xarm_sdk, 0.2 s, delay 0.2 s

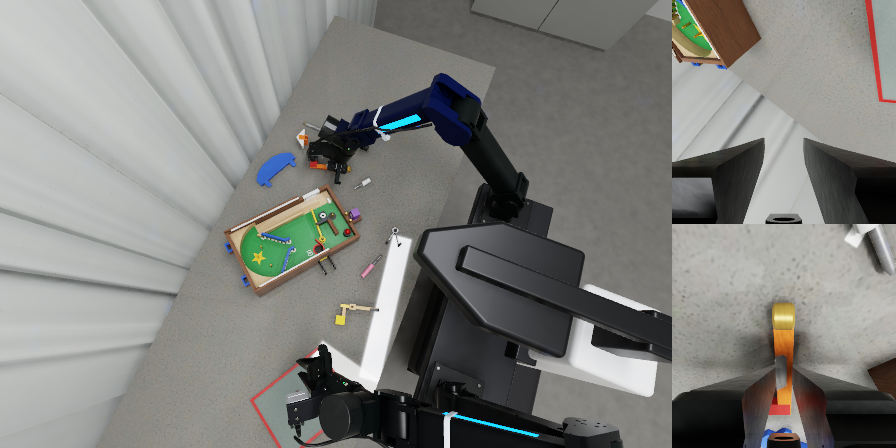R 490 -234 17, 29 8 -95, -27 96 -1, 14. L 326 312 215, 77 1 -64, -42 76 -49, 30. Camera 303 190 962, 11 -26 -96, -92 -39 0
right.set_servo_cartesian([489.6, -234.0, 17.3, -179.7, 17.4, -164.3])
right.set_gripper_position(139)
left.set_servo_cartesian([326.2, 312.0, 215.1, -142.4, 36.3, -126.5])
left.set_gripper_position(303)

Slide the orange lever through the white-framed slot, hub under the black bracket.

right.set_servo_cartesian([488.6, -233.4, 32.3, -179.7, 17.6, -164.1])
right.set_gripper_position(0)
left.set_servo_cartesian([335.9, 288.7, 217.1, -144.9, 30.3, -135.1])
